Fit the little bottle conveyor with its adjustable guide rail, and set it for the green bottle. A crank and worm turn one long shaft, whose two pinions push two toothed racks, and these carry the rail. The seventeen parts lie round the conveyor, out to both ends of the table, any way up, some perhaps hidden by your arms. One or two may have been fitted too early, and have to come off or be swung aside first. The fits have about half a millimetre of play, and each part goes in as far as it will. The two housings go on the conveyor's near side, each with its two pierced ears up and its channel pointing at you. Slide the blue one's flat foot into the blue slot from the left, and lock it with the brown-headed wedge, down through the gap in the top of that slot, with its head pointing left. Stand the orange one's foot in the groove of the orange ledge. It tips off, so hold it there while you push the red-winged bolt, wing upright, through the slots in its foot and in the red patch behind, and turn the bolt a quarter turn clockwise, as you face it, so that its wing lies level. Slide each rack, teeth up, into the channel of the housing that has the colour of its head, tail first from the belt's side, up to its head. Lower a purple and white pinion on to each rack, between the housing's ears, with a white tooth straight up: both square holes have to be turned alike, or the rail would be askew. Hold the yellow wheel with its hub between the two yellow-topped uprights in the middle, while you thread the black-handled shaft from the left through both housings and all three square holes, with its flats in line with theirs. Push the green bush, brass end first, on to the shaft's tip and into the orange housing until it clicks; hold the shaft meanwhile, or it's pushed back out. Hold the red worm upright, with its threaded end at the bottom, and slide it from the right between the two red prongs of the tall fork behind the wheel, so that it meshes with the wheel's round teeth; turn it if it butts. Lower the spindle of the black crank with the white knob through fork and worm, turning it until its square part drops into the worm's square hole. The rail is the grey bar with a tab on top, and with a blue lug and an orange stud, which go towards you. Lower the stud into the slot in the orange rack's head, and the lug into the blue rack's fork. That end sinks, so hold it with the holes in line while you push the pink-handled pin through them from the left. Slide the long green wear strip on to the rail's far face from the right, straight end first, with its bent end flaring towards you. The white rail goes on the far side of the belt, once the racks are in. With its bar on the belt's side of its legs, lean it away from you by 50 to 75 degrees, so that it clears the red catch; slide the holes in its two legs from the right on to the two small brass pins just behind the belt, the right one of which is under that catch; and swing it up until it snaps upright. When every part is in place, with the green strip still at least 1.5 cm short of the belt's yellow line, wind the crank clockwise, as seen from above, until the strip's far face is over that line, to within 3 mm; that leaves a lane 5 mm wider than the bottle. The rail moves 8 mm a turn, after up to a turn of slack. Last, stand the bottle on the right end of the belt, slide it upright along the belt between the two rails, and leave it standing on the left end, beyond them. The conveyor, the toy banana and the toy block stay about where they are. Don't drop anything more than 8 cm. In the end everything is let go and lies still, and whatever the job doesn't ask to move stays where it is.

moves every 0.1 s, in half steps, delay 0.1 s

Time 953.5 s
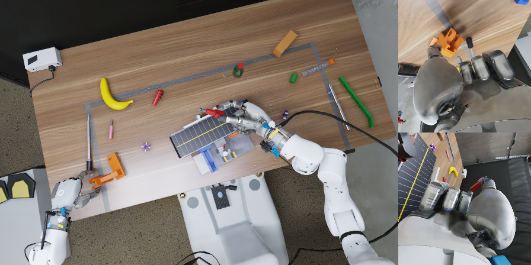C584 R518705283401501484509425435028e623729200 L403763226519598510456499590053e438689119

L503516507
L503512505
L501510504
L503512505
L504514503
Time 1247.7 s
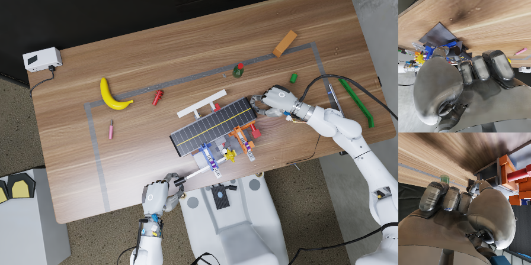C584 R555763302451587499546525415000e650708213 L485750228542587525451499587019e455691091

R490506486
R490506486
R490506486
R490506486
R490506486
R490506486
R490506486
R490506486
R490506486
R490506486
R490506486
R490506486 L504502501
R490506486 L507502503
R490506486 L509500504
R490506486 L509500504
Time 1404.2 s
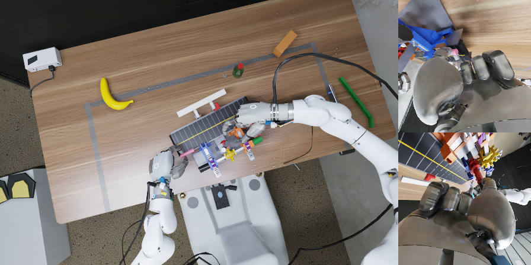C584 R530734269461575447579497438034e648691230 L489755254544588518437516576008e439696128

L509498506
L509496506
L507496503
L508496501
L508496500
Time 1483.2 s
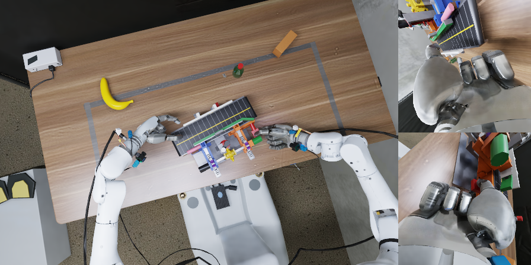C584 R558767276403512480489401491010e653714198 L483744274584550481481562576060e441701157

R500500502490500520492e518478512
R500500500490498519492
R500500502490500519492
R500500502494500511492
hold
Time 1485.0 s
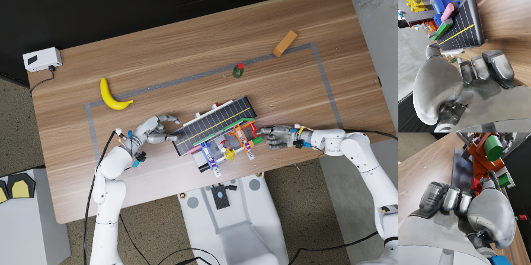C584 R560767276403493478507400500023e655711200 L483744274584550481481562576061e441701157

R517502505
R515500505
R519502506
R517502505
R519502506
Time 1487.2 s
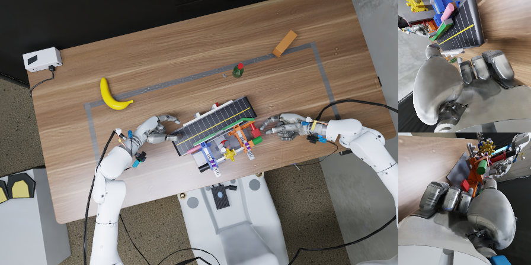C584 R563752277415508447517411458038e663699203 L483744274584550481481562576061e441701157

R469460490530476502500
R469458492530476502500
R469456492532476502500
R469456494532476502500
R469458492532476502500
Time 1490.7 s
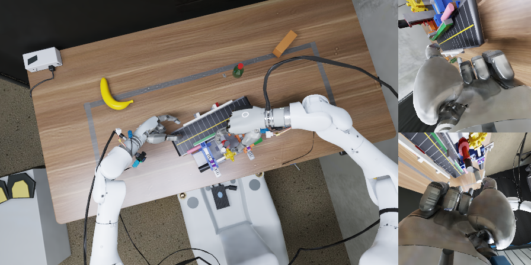C584 R525717261474587458585500447038e643700228 L483744274584550481481562576061e441701157

hold
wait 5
R495512495
R492520488
R493524484
R494520487
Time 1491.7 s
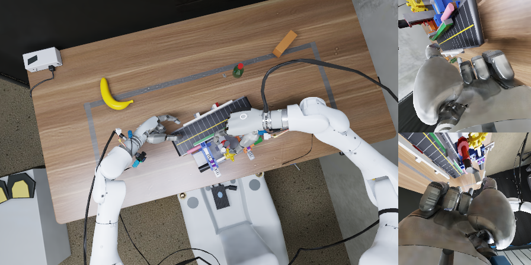C584 R523719259473587458585500447038e643701227 L483744274584550481481562576061e441701157

R498514491
R497512493
R497512493
R496514491
R496514491
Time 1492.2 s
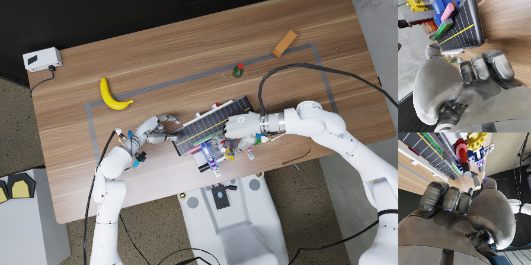C584 R522723258473587458585500447038e643702226 L483744274584550481481562576061e441701157

R497508493500498500495
R498504498500498500495
R500502502500500500492
R502502502500500500492
R502500502500500500492
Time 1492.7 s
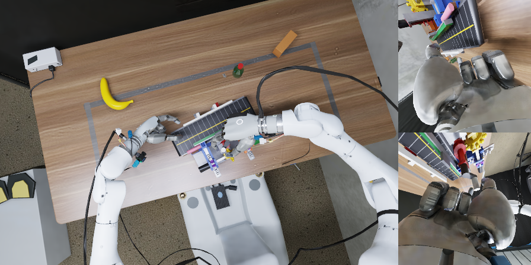C584 R522724256473587458585501448028e643703226 L483744274584550481481562576061e441701157

R502500502500502500492
R502500502500502500492
R502500500500500500492
R502500502500500500493
R502500502500500500495
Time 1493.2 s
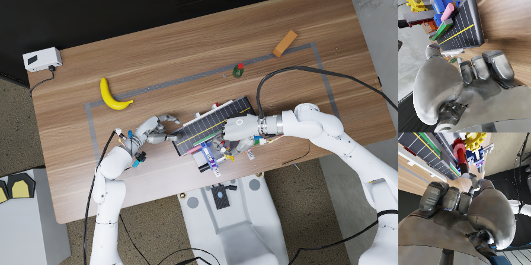C584 R521724256473587458585501447014e643703225 L483744274584550481481562576061e441701157

R503500505500500500495
R503500505500500498495
R501500504500500498495
R501500504500502500506
R501500504
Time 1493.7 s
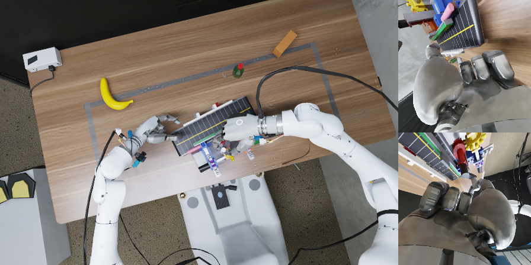C584 R521724256473587458585501448013e643703226 L483744274584550481481562576061e441701157

R504502503
hold
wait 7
R490500510500500498490
R480500519
R480500529
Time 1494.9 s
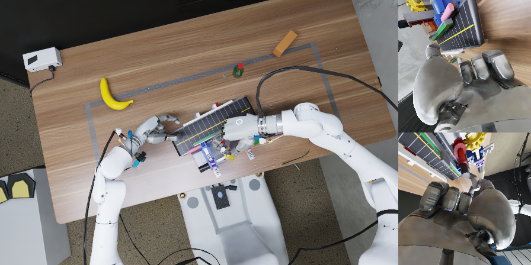C584 R521724257473587458585501447013e642703226 L483744274584550481481562576061e441701157

R483500533
R493500535
R500500535
R507500528
R512500525
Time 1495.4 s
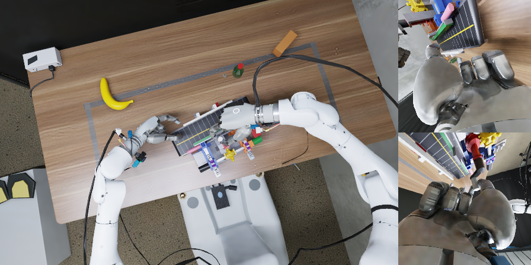C584 R520724266473587458585500447013e637702230 L483744274584550481481562576061e441701157

R519500520
R523500519
R528500513
R531500508
R533500500
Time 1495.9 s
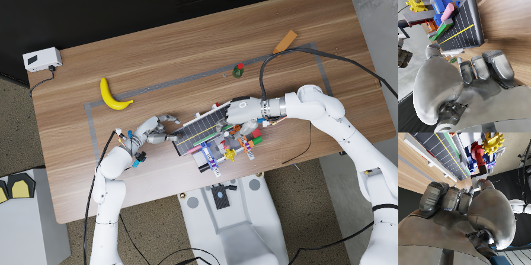C584 R525724269474587458585500447013e638700231 L483744274584550481481562576061e441701157

R532500494
R529500485
R526500481
R519502473
R514502470
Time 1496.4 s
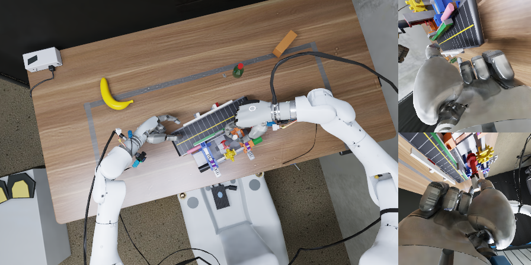C584 R532724266473587458585501447013e645699227 L483744274584550481481562576061e441701157

R506502467
R501502464
R491502464
R484502464
R475500469
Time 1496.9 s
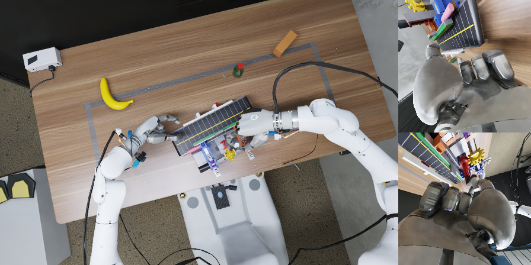C584 R532724259474587458585500447013e649699223 L483744274584550481481562576061e441701157

R470500474
R467500481
R469500490
R472500495
R482502499
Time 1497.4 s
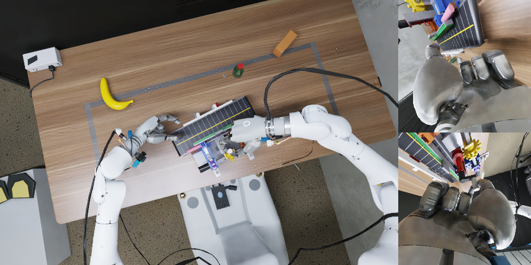C584 R526724255474587458585500447013e647701224 L483744274584550481481562576061e441701157

R485500501
R485500505
R482500507
R482500507
R487502506
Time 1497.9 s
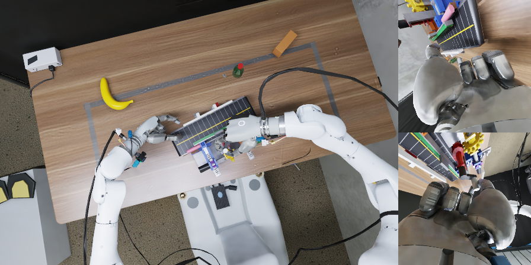C584 R522724256473587458585500447013e645702225 L483744274584550481481562576061e441701157

R493502503
hold
hold
hold
R488500512
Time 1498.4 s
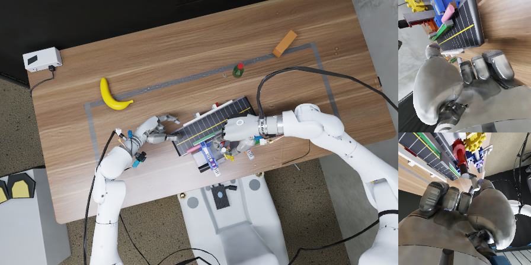C584 R522724256473587458585500447013e643702226 L483744274584550481481562576061e441701157

R477500524
R481500535
R489500537
R499500538
R507500538
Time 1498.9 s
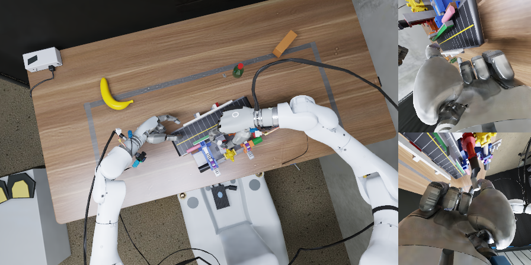C584 R518724263473587458585500447013e638702229 L483744274584550481481562576061e441701157

R519500530
R524500525
R531500518
R538500515
R540500504
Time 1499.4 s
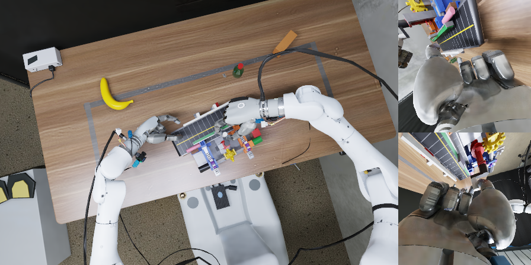C584 R524724269474587458585500447013e638700231 L483744274584550481481562576061e441701157

R540500493
R536500482
R531500475
R522500468
R515502462
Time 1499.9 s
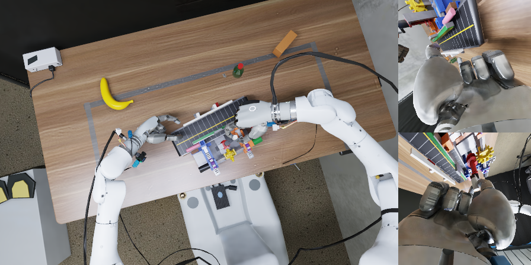C584 R532724265473587458585500447013e646699227 L483744274584550481481562576061e441701157

R504502460
R494502458
R481500460
R473500460
R463500471
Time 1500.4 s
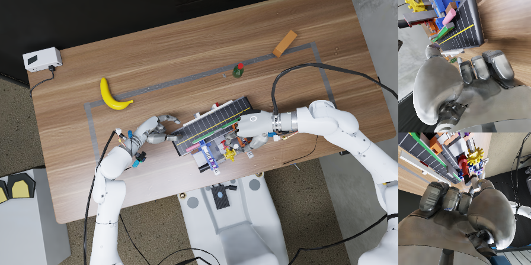C584 R531724258474587458585500447013e649699224 L483744274584550481481562576061e441701157

R457500482
R458500498
R460500509
R466500520
R470500527
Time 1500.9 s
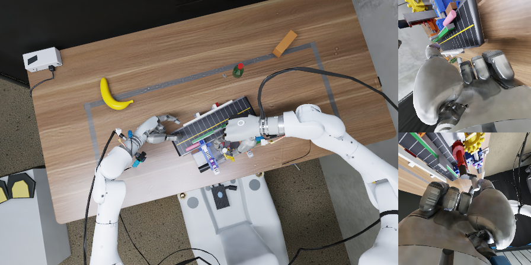C584 R522724256473587458585500447013e644701226 L483744274584550481481562576061e441701157

R481500535
R489500537
R499500538
R507500536
R519500530
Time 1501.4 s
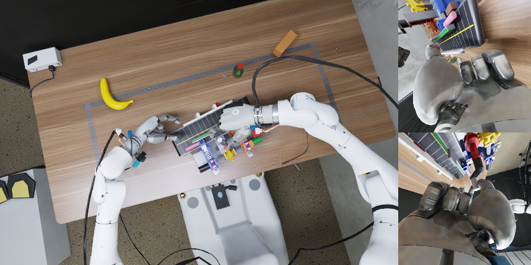C584 R519724266473587458585500447013e638701230 L483744274584550481481562576061e441701157

R524500525
R531500520
R538500515
R540500504
R540500493
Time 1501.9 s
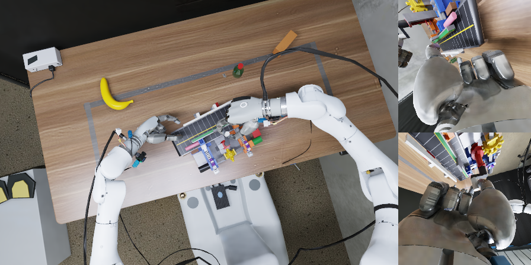C584 R526724269474587458585500447013e640699230 L483744275584550481481562576061e441701157

R536500482
R531500475
R522500468
R515502462
R504502460
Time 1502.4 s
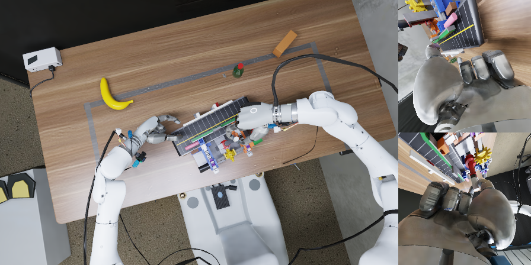C584 R532724264473587458585500447013e647698226 L483744274584550481481562576061e441701157

R494502458
R481500460
R473500460
R479500474
R474500485
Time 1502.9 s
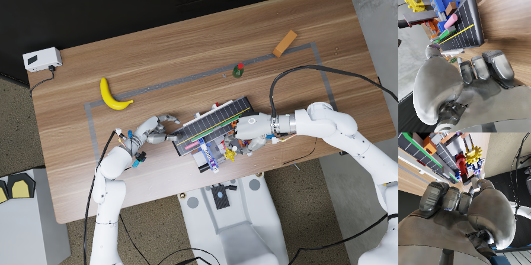C584 R530724256474587458585500447013e649699223 L483744274584550481481562576061e441701157

R473500491
R473500493
R484500497
R487500502
R485500503
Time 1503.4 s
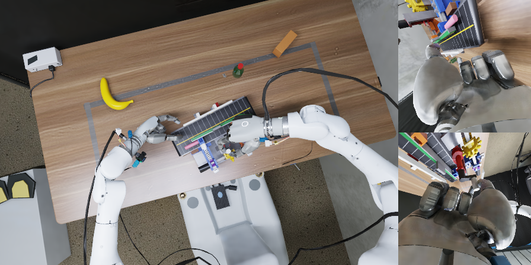C584 R525724255474587458585500447013e647700224 L483744274584550481481562576061e441701157

R485500505
R484500507
R484500507
R491500506
R496500501
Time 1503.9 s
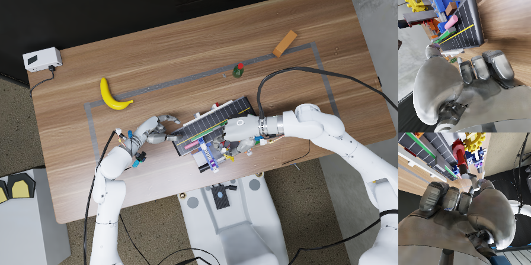C584 R522724256473587458585500447013e644701226 L483744274584550481481562576061e441701157

hold
hold
hold
R490500510
R482500521
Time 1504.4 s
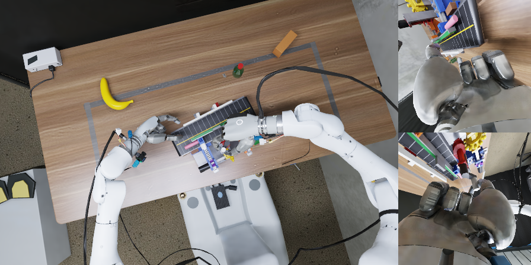C584 R521724256473587458585500447013e643701226 L483744274584550481481562576061e441701157

R482500529
R488500532
R496500534
R501500535
R511500529
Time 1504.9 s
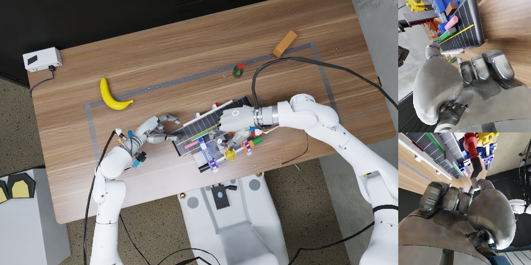C584 R519724264473587458585500447013e638701230 L483744274584550481481562576061e441701157

R517500526
R524500523
R529500520
R534500513
R535500507
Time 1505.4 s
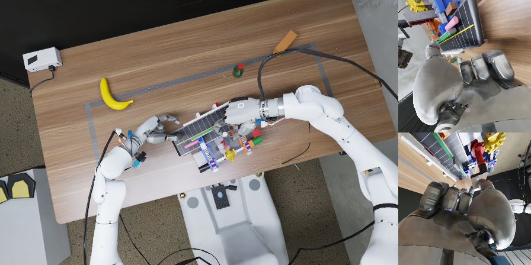C584 R524724269474587458585500447013e638700231 L483744275584550481481562576061e441701157

R535500497
R534500490
R532500482
R527500475
R518500469
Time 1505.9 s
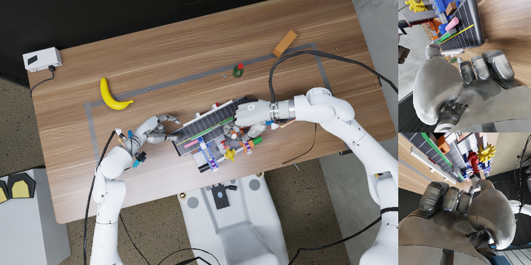C584 R531724267474587458585500447013e644698228 L483744275584550481481562576061e441701157

R513500466
R503500464
R495502460
R488500465
R484500468
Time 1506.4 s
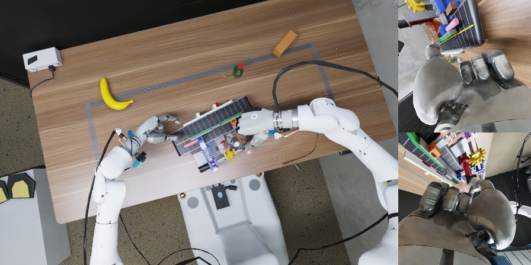C584 R532724260474587459584500446013e650697224 L483744275584550481481562576061e441701157

R482500476
R488500486
R488500490
R485500491
R481500490
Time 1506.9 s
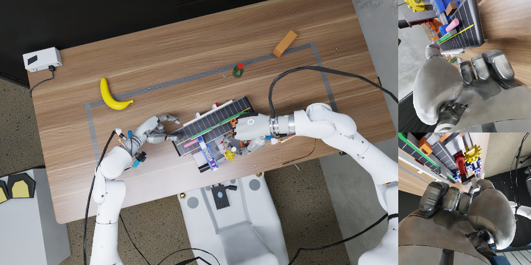C584 R530724256474587458585500447013e650698223 L483744275584550481481562576061e441701157

R483500493
R485500495
R490500498
R496500499
hold
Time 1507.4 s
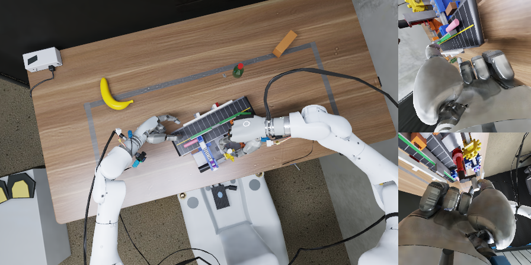C584 R527724255474587458585500447013e648699224 L483744275584550481481562576061e441701157

hold
R498500500500500502524
R498500500500500502524
R500500500500500500518
R499498496
R499498496
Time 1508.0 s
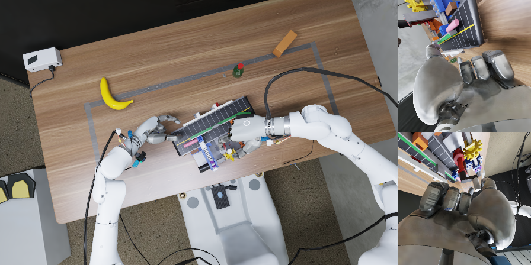C584 R527725256473587458585500447032e648699224 L483744275584550481481562576061e441701157

R497496493
R497496493
R502484500
R507470507
R514448521
R518436532
R512456525
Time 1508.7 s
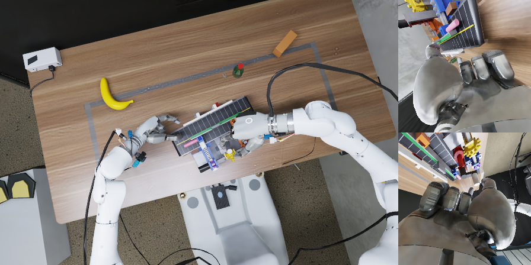C584 R529719257474587457585500447032e648697225 L483744275584550481481562576061e441701157

R504480511
R500496500
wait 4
R503510525509500496500
R506524552520500490500
R505526560523500486500
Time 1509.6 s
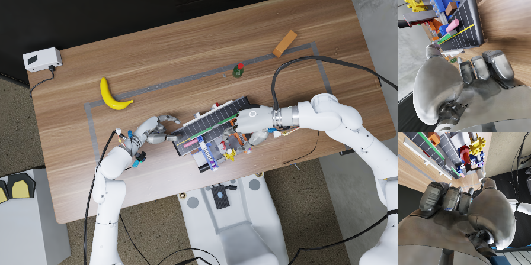C584 R530717263476589462585500447032e647695228 L483744275584550481481562576061e441701157

R503522560523500486507
R504522564523500486507
R505522560521500488500
R503524562523500488505
R502526564523498486500
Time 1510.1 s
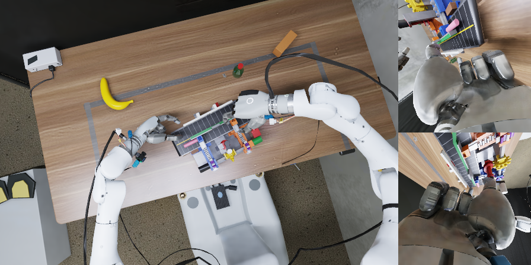C584 R532724279488597481585500447039e642693233 L483744275584550481481562576061e441701157

R501522559521498488500
R503522560523500486500
R504524564525500486500
R501522557521500488500
R501524557521500488500
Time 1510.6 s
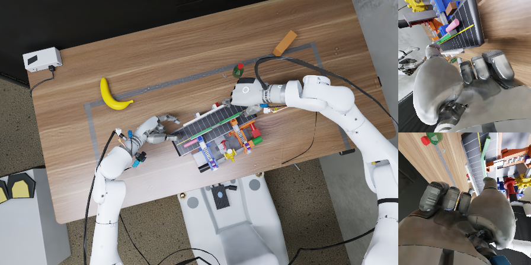C584 R534731295500600501585500447041e636691238 L483744275584550481481562576061e441701157

R501526561523498486500
R501526557521498488500
R501524559523500488500
R503526562523500486500
R502526555521498486500
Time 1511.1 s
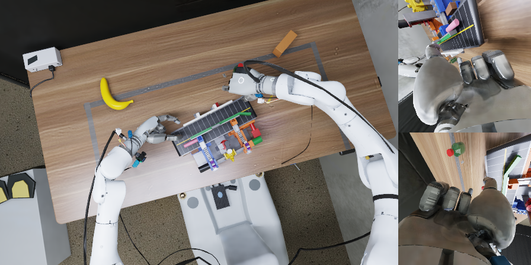C584 R536739312514596523584500446041e630689242 L483744275584550481481562576061e441701157

R501524557521498486500
R503526562523500486500
R502526555521500488500
R500528553521500488500
R500526553521498488500
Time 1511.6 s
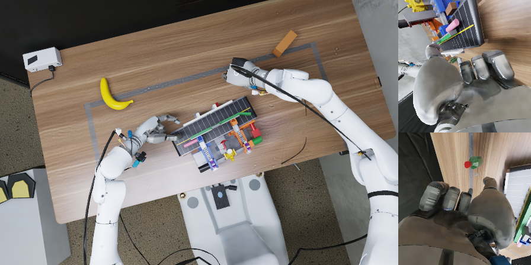C584 R537745326525589539584500446041e625688244 L483744275584550481481562576061e441701157

R501524547516498489500
R500518535512500492500
R501516525509500496500
R501518516505498497500
R505520515
